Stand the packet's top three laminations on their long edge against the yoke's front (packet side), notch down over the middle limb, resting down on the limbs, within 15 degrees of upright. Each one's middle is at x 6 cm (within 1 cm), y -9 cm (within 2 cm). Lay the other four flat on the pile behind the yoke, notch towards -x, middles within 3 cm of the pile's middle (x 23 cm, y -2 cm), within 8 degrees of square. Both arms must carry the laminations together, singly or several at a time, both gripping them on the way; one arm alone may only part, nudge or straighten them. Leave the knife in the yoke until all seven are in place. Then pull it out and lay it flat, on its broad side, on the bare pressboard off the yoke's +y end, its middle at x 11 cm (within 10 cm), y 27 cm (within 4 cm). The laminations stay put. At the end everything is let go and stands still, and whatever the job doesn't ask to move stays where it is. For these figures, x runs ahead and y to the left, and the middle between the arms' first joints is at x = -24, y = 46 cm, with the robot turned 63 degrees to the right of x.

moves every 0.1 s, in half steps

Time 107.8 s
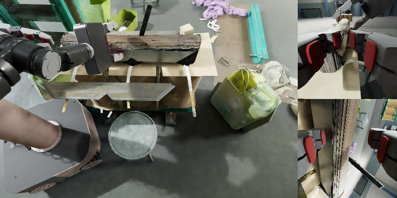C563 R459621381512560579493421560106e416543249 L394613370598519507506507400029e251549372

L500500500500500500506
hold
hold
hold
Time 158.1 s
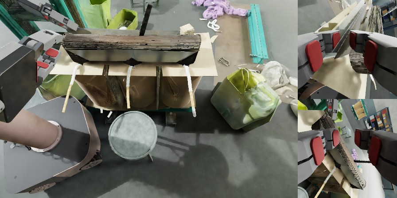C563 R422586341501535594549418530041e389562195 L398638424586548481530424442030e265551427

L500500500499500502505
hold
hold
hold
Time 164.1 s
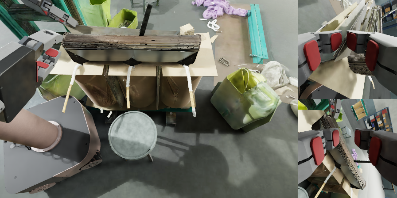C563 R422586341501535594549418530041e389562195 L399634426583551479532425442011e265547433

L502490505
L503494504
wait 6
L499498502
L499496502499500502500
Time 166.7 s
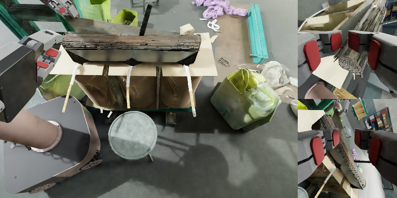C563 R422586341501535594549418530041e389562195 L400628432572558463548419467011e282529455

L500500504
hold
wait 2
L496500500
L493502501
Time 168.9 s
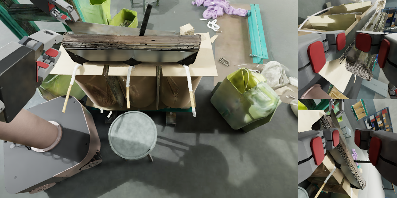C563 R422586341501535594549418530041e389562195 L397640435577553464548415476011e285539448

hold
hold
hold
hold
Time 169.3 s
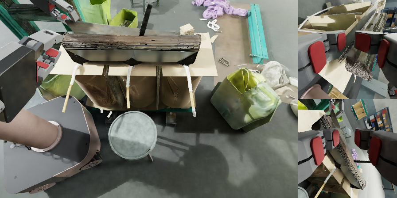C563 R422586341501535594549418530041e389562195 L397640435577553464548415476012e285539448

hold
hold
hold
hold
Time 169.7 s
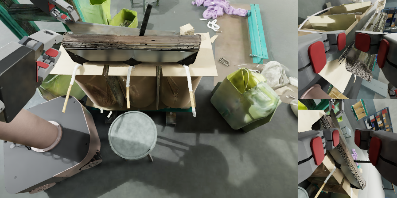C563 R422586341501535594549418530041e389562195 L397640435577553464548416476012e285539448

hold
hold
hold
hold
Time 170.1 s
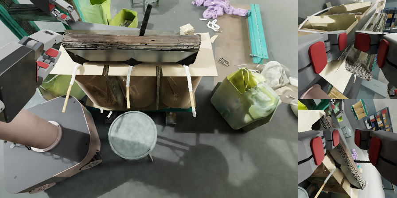C563 R422586341501535594549418530041e389562195 L397640435577553464548416476012e285539448

hold
hold
hold
hold
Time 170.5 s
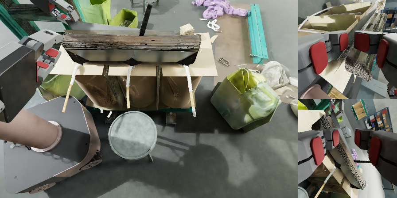C563 R422586341501535594549418530041e389562195 L397639435577553464548415476009e285539448

hold
hold
hold
hold
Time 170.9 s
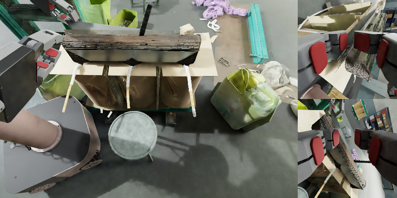C563 R422586341501535594549418530041e389562195 L397639435577553464548415476009e285539448

hold
hold
hold
hold
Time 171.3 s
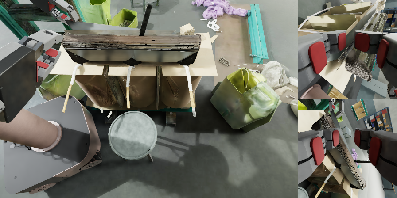C563 R422586341501535594549418530041e389562195 L397639435577553464548415476011e285539448

hold
hold
hold
hold
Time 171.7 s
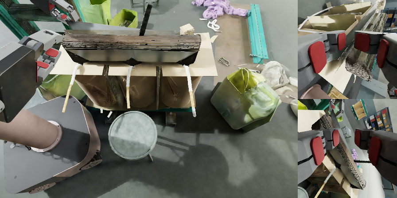C563 R422586341501535594549418530041e389562195 L397640435577553464548415476012e285539448

hold
hold
hold
hold
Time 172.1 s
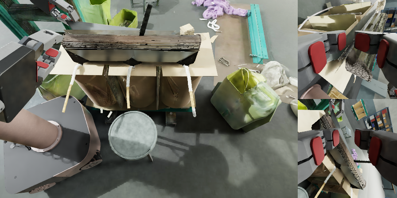C563 R422586341501535594549418530041e389562195 L397640435577553464548416476012e285539448

hold
hold
hold
hold
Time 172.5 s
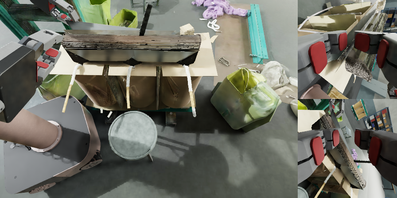C563 R422586341501535594549418530041e389562195 L397640435577553464548416476012e285539448

hold
hold
hold
hold
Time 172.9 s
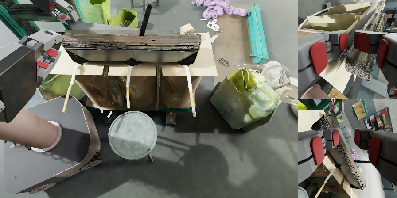C563 R422586341501535594549418530041e389562195 L397640435577553464548415476010e285539448

hold
hold
hold
hold
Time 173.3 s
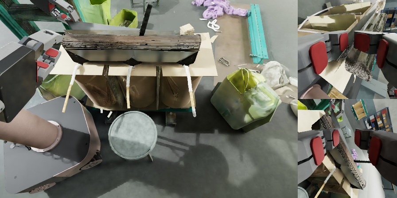C563 R422586341501535594549418530041e389562195 L397639435577553464548415476009e285539448

hold
hold
hold
hold
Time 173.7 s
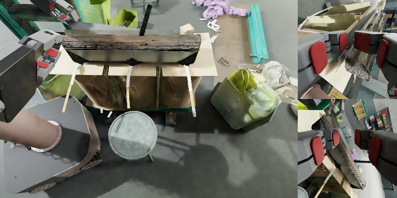C563 R422586341501535594549418530041e389562195 L397639435577553464548415476009e285539448

hold
hold
hold
hold
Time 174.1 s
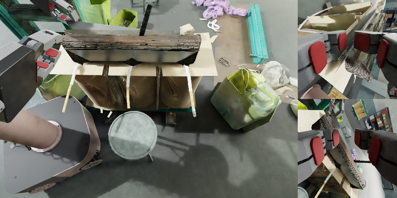C563 R422586341501535594549418530041e389562195 L397639435577553464548415476010e285539448

hold
hold
hold
hold
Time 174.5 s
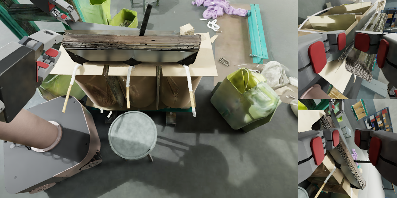C563 R422586341501535594549418530041e389562195 L397640435577553464548416476013e285539448

hold
hold
hold
hold
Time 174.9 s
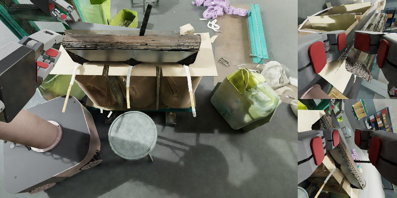C563 R422586341501535594549418530041e389562195 L397640435577553464548416476012e285539448

hold
hold
hold
hold
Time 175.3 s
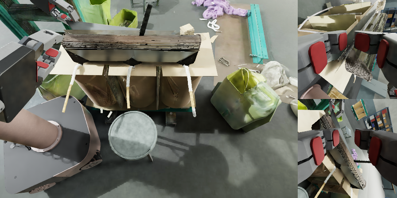C563 R422586341501535594549418530041e389562195 L397640435577553464548416476012e285539448

hold
hold
hold
hold
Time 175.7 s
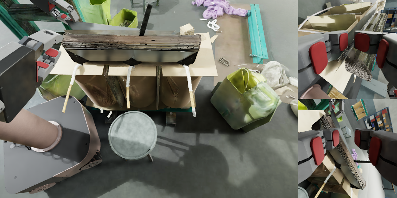C563 R422586341501535594549418530041e389562195 L397640435577553464548415476010e285539448

hold
hold
hold
hold
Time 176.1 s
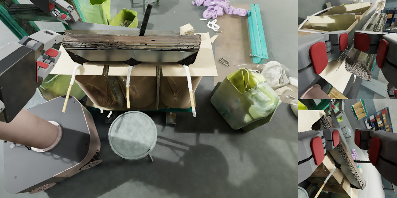C563 R422586341501535594549418530041e389562195 L397639435577553464548415476009e285539448

hold
hold
hold
hold
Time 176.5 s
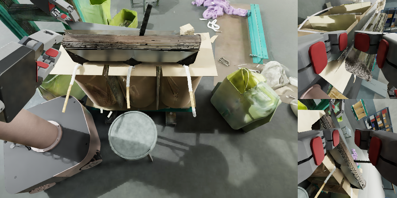C563 R422586341501535594549418530041e389562195 L397639435577553464548415476010e285539448

hold
hold
hold
hold
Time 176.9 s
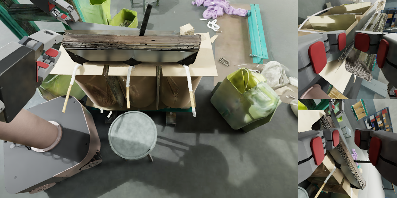C563 R422586341501535594549418530041e389562195 L397640435577553464548415476012e285539448

hold
hold
hold
hold
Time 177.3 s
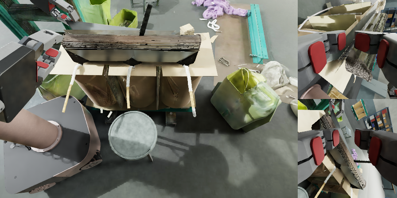C563 R422586341501535594549418530041e389562195 L397640435577553464548416476012e285539448

hold
hold
hold
hold
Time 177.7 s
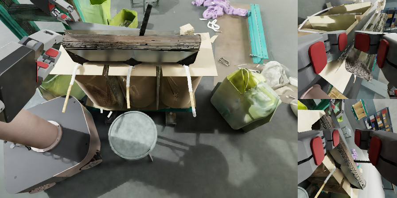C563 R422586341501535594549418530041e389562195 L397640435577553464548416476012e285539448

hold
hold
hold
hold
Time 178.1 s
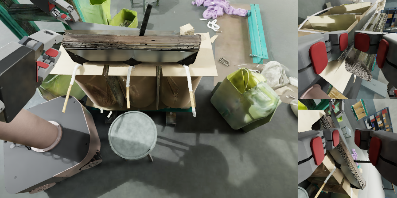C563 R422586341501535594549418530041e389562195 L397640435577553464548415476010e285539448

hold
hold
hold
hold
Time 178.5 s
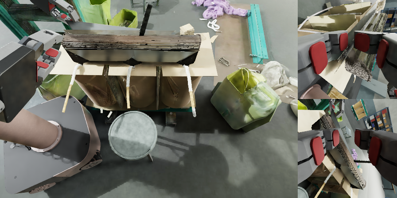C563 R422586341501535594549418530041e389562195 L397639435577553464548415476009e285539448

hold
hold
hold
hold
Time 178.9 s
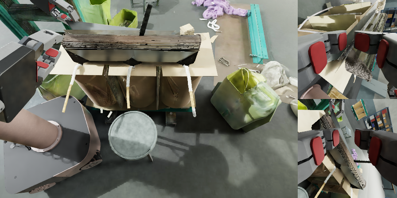C563 R422586341501535594549418530041e389562195 L397639435577553464548415476010e285539448

hold
hold
hold
hold
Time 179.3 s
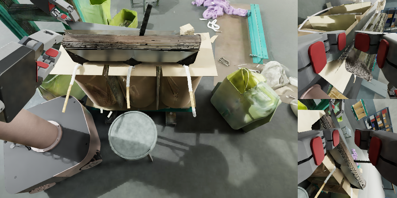C563 R422586341501535594549418530041e389562195 L397640435577553464548416476013e285539448

hold
hold
hold
hold
